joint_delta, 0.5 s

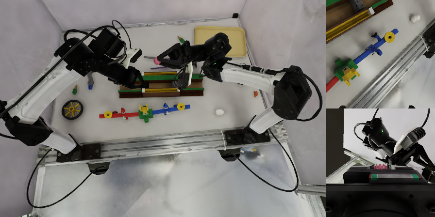R joints 43 92 63 57 -59 -88, 205 -11 403, -26 94 24, 30 31 -90, 25. L joints -51 93 105 -74 21 -23, 187 76 297, -1 -55 -84, -54 -71 46, 55. Camera -145 5 885, 36 -2 -93, -9 -100 -2

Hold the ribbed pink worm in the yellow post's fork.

R500499506491502499495 L499504497500498496499
